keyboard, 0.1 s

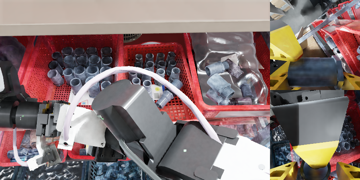R -77 404 205, -59 62 52, 20 -51 83, 47. L -100 423 222, 98 18 2, -16 83 54, 56. Camera 616, 0 82 58, 100 0 0

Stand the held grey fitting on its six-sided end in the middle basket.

R> f1 x18 L> x11
